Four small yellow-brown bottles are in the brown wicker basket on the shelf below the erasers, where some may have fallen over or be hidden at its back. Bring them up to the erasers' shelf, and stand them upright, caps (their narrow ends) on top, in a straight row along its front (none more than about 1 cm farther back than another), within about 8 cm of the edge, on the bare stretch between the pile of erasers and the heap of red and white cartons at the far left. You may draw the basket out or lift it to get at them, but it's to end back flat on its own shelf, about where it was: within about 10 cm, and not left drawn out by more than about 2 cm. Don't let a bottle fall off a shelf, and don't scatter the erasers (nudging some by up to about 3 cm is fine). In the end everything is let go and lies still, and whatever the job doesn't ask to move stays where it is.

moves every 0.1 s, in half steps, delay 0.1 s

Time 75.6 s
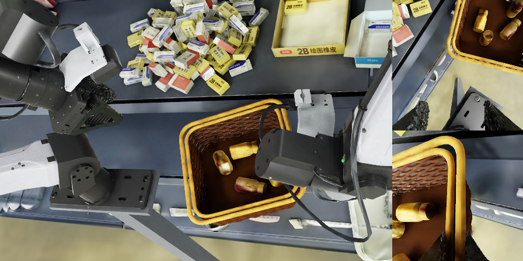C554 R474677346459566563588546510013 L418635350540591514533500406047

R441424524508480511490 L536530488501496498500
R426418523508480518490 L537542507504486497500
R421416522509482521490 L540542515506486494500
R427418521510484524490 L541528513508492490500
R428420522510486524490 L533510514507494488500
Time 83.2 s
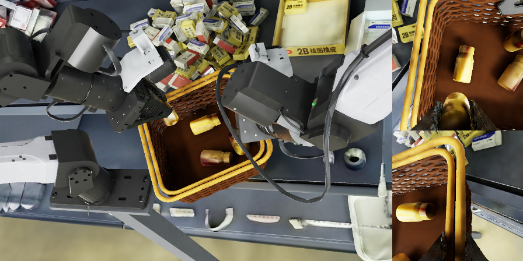C554 R462660356448563558584548523013 L431647358542589519542500409024

L422476534501476503490
L426482534502474501490
L442490523502482501490
L448500524502484501490
L448506528502482501490
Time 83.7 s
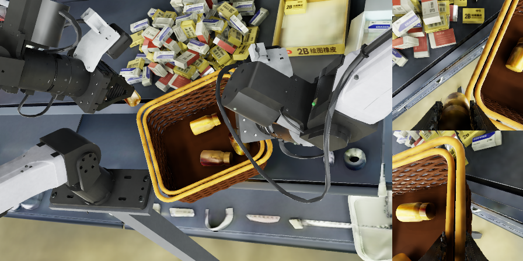C554 R462660356448563558584548523013 L415644368534589531565502424024

L451510526502482501490
L450518527499484502490
L451524530497486501490
L446524539498482499490
L447522546498484499490
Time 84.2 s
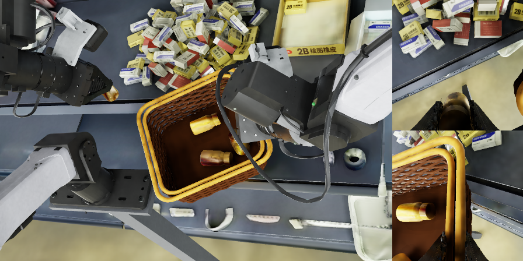C554 R462660356448563558584548523013 L402647375525589538580503440024

L447514550503486499490
L444512556504486497490
L461506545505494498490
L459502546506494497490
L451498551508494498490
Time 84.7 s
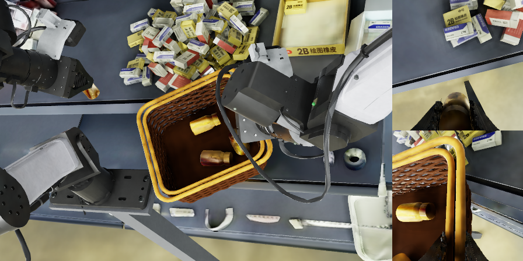C554 R462660356448563558584548523013 L390652383518591537589501454024

L436496558508486498490
L453490552507492499490
L451482560511494501490
L444480563511492501490
L430484569509488500490
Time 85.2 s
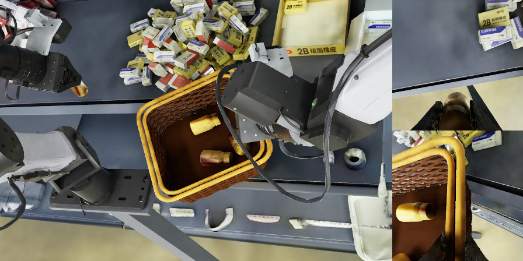C554 R462660356448563558584548523013 L381655389516592535592498462024

L448486556509492500490
L455502555509496500490
L462518557507496499490
L460528560505494498490
L470514550506496501490
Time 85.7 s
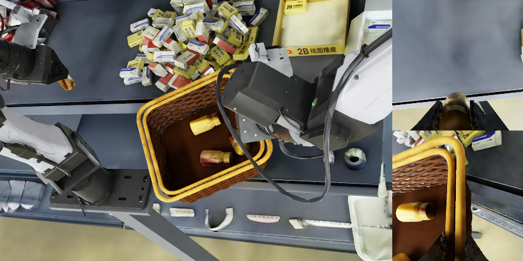C554 R462660356448563558584548523013 L370659398514593535595497469024

L480510539510498503490
L488510530510498503490
L494522519508498502490
L501530510
L505532503
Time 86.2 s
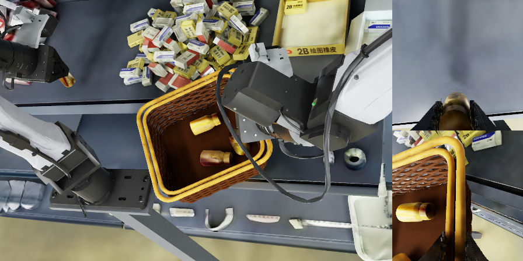C554 R462660356448563558584548523013 L366663403512592538595500469024

L503522506
L502518505
L501520503
L502524501
L504526500
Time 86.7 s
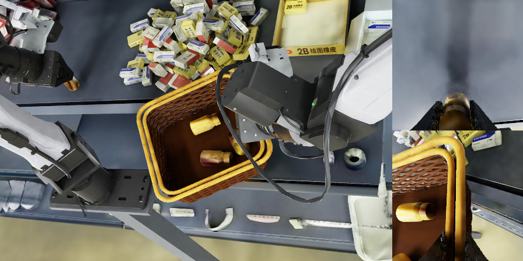C554 R462660356448563558584548523013 L366667403512591539595501469024

L504518500
L503512502
L503508502
L504508500
L505508498
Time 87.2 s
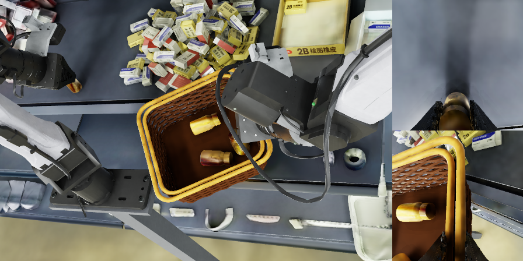C554 R462660356448563558584548523013 L366669404512591540595501469024

L506508497496498495490
L505506496
L505506496
L505506496
L506506494
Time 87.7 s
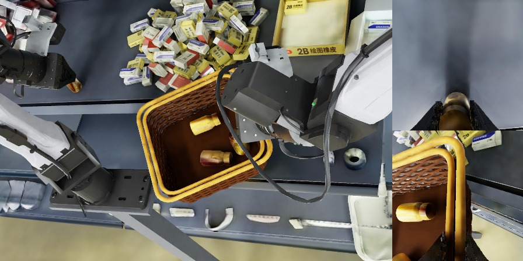C554 R462660356448563558584548523013 L366669404512591540595501470024

L504506493
L502506492
L502506492
L501504494
L502504492
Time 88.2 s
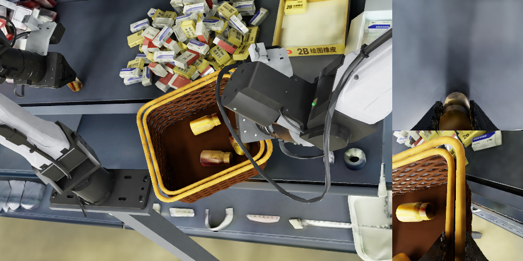C554 R462660356448563558584548523013 L366669405512591541595500470024

L502504492498500499526
L502504492498500499526
L504504493498500499522
L500496500
L497492505
L497492505
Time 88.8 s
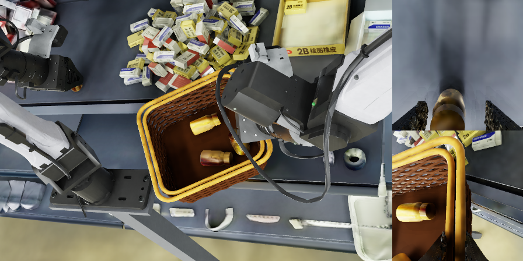C554 R462660356448563558584548523013 L367671403514591538595498470048

L492468493
L488442484
L516420468505506503500
L545404464507516504500
L572420460505524503500
L586442461504528500500
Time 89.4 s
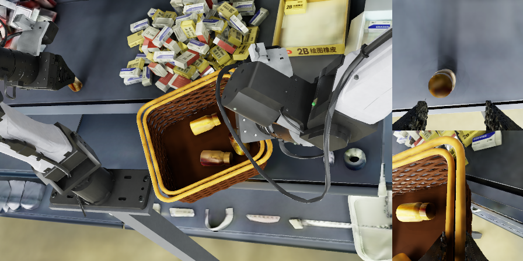C554 R462660356448563558584548523013 L369661398512591540595500470048

L589460463503528499500
L564476471501518498500
L564486467500516496500
L569490463500516496500
L582486459502520497500
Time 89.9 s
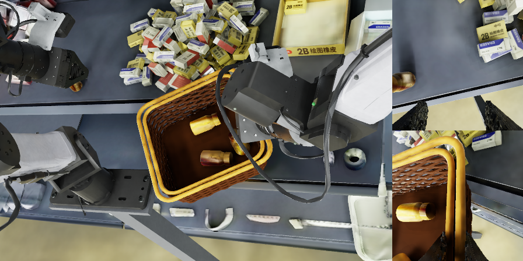C554 R462660356448563558584548523013 L383654392518590540589502455048

L560486470504514497500
L555490467502512497500
L557494463502514497500
L573490456505522496500
L551492466505514496500
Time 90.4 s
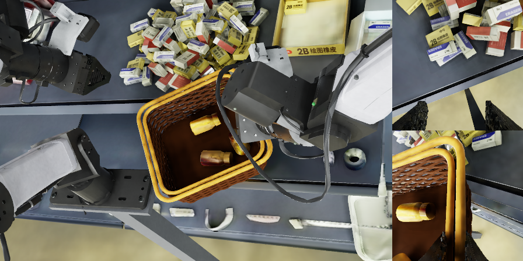C554 R462660356448563558584548523013 L398652385526588539581501442048

L546492466505514496500
L552494460504516493500
L565490454507524492500
L565490449509524489500
L562488450510524487500
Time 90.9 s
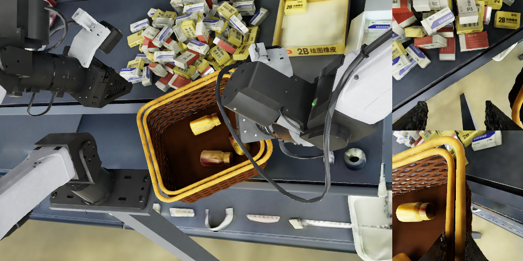C554 R462660356448563558584548523013 L411650376537585536569501428048

L550490459509518489500
L548490458507518488500
L549488457509520484500
L540486470510516485500
L543484469511516481500
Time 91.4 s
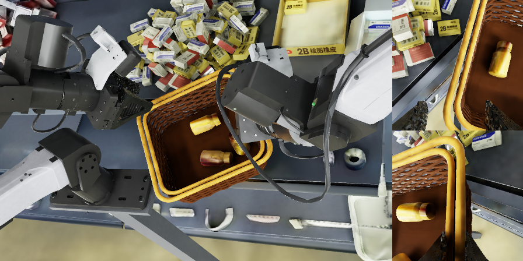C554 R462660356448563558584548523013 L422649363551581529550499413048

L550480468513520477500
L547478478512516479500
L554472477512516475500
L560470474513516468500
L556470478514516471500
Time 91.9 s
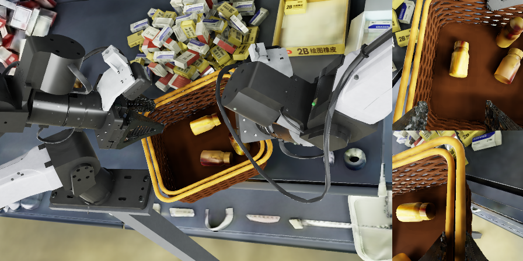C554 R462660356448563558584548523013 L429650353560578518532497405048

L560470478511512467500
L563470485511508467500
L567472473511514465500
L557466488509506468500
L556466502506498469500
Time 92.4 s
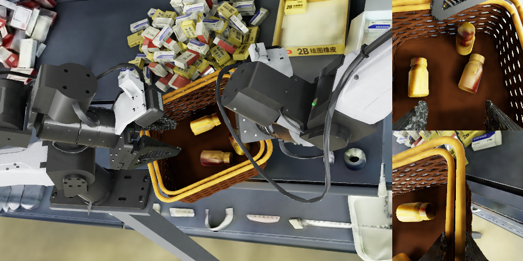C554 R462660356448563558584548523013 L436653344568572509514499401048

L555470508504496472500
L554480505504498477500
L551482503504498480500
L549478502505500478500
L547474501504500477500
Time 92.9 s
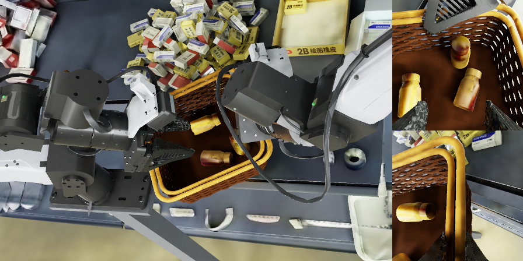C554 R462660356448563558584548523013 L441654343571570509514499401048

L546474503504498477500
L545474502504500480500
L540476502504500480500
L537472504504498480500
L530470503504498481500
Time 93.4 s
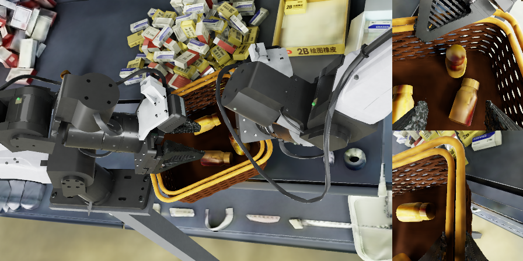C554 R462660356448563558584548523013 L444656343573568509513499401048

L528468504504498481500
L525468505503498483500
L525468505503498483500
L525470505504498484500
L522472505503498486500
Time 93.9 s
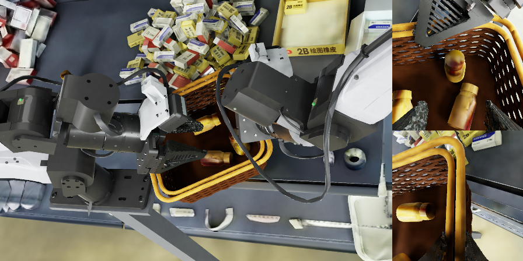C554 R462660356448563558584548523013 L445655343574566509513499401048

L517478503502498488500
L511484501502500492500
L506488501
L502494501
hold
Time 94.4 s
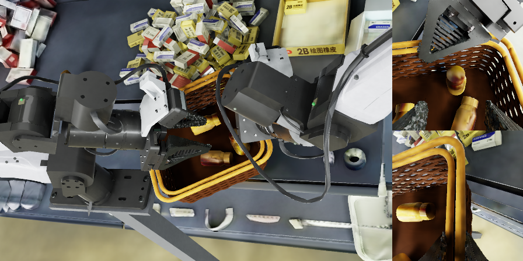C554 R462660356448563558584548523013 L448653343578562510513500401048

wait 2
L514514503
L528528504498500499500
L527530501
L527534501
L530520500
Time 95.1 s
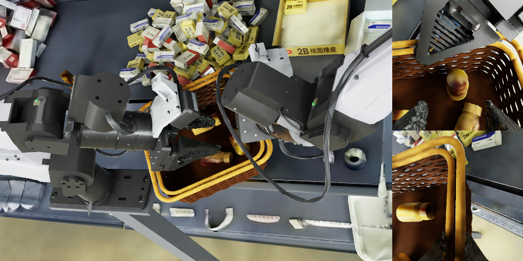C554 R462660356448563558584548523013 L450656344577563511514500401048

L531520501
L528520499
L520512497500504496500
L515510497500504496500
L513512498
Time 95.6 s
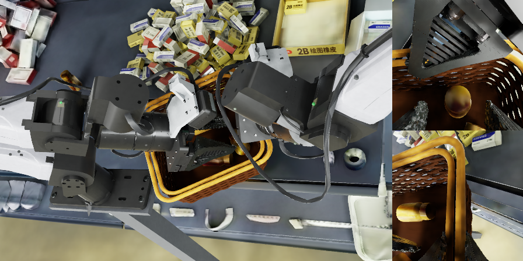C554 R462660356448563558584548523013 L455659345577563512515500401048

L513518498
L513518498
L510522499
L505516498
L501512498
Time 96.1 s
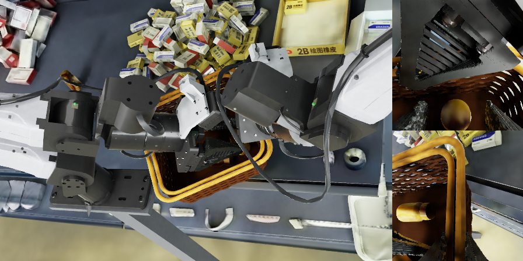C554 R462660356448563558584548523013 L458661345577563512515499401048

L499508497
L496512495
L493514496501506503500
L493516496500506504500
L493514496500504504500
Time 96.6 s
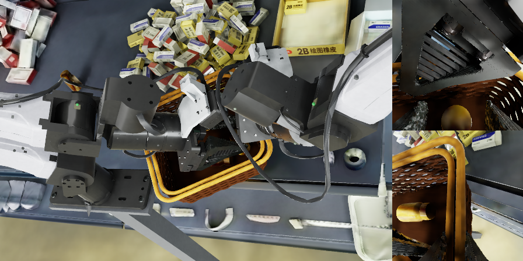C554 R462660356448563558584548523013 L459661345578561512515500401048

L496508495
L497504496
L499502497
hold
hold
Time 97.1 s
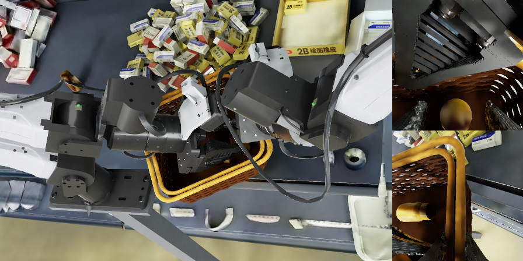C554 R462660356448563558584548523013 L458663345577563511514500401048

hold
L500500500500500500460
L500500500500500500460
L500500500500500500471
L500500500500500500477
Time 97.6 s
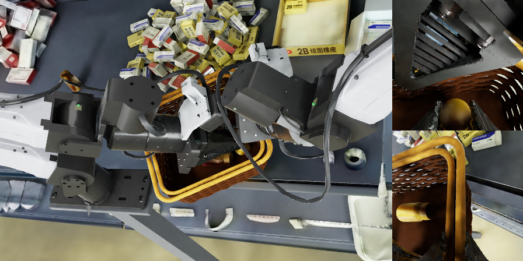C554 R462660356448563558584548523013 L458663345577563510514500401024

L500500500500500500477
L500500500500500500477
L501476498
L501454498
L484428521497496501490
L469410543497492501490
L452426562497486505490
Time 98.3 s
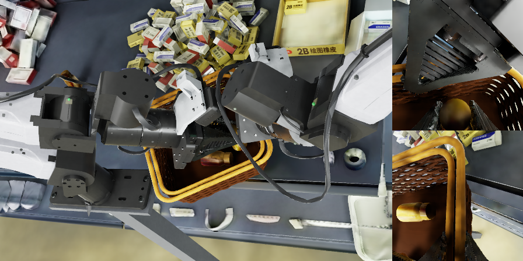C554 R462660356448563558584548523013 L458656346578561511515499401024

L439456560496488511490
L436480554493490517490
L453488527495498513490
L457480524496498507490
L455474528498496503490
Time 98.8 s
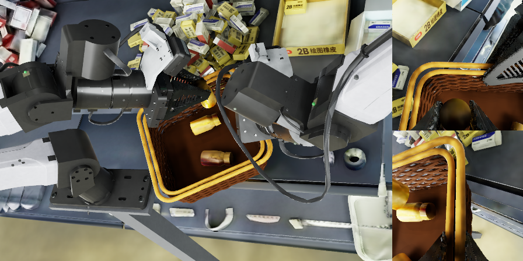C554 R462660356448563558584548523013 L449648361574564521529498404024

L445466550497488501490
L462466531
L461472524497496501490
L457478524497496501490
L443476541500486500490
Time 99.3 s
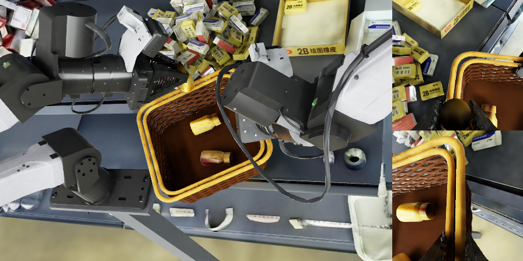C554 R462660356448563558584548523013 L440646371570565529540497408024

L459476525500492500490
L461478517501494498490
L456480521501492498490
L437480538501482498490
L459480521501492498490
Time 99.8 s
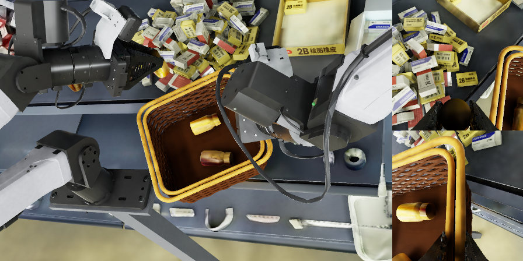C554 R462660356448563558584548523013 L428645381564565541555498416024

L462484515499494497490
L455488516499490497490
L436490529500480496490
L459486516500490496490
L461486513500492496490
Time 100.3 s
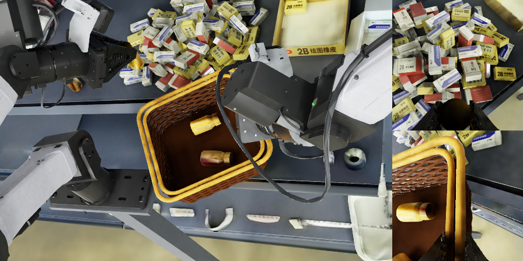C554 R462660356448563558584548523013 L414645389556565552569499427024

L456488514500488496490
L435490521502480497490
L431494521503478495490
L432496519505480496490
L434496520506480494490
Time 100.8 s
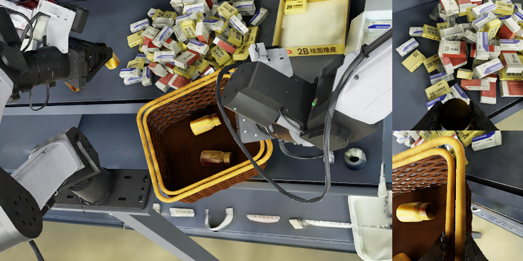C554 R462660356448563558584548523013 L401647394546565561580499440024

L434502520507480495490
L434508520509480496490
L432516519511480497490
L459512512508488498490
L472528514508492498490
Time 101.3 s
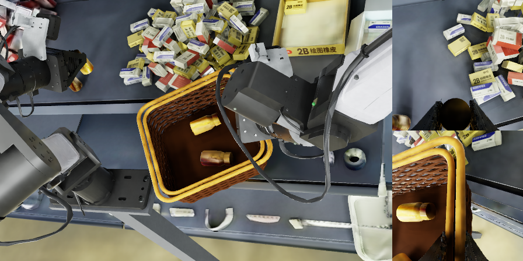C554 R462660356448563558584548523013 L384651398533564569591499458024

L479540518508494498490
L478550520506494497490
L481530517506494497490
L490522517508496498490
L498516515510498499490
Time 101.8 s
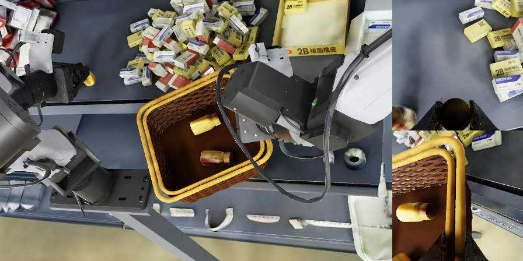C554 R462660356448563558584548523013 L380661400530564571592499462024

L503524511505500496490
L505524507503500495490
L505516507
L506510506
L507510504501498494490
